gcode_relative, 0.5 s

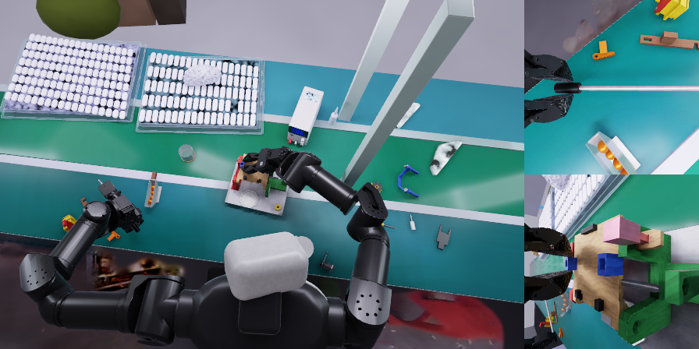R 536 98 130, 14 69 -71, -98 18 -2, 22. L 277 512 65, -8 16 -98, 69 -70 -17, 19. Camera 49 -5 1389, 34 2 -94, 5 -100 0

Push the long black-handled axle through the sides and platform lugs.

T1 G91 G1 X0.0 Y0.0 Z0.0 A0.0 B0.0 C0.0 S0.0
T2 G91 G1 X67.5 Y44.5 Z41.9 A17.1 B-7.0 C-26.4 S0.0
